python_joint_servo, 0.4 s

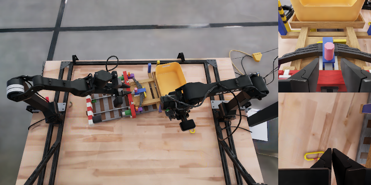R joints 6 89 77 -76 -2 -8, -36 -188 159, -4 4 -100, 96 26 -3, 0. L joints 17 87 41 14 5 4, 115 53 141, 18 -85 -50, -98 -21 0, 27. Camera -315 -10 1017, 43 1 -90, -1 -100 -1
right.servo_j([0.104, 1.559, 1.341, -1.327, -0.041, -0.147])
right.gripper.move(0.000)
left.servo_j([0.301, 1.516, 0.717, 0.251, 0.085, 0.062])
left.gripper.move(0.027)

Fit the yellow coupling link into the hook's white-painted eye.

right.servo_j([0.346, 1.401, 0.913, -1.083, -0.024, 0.072])
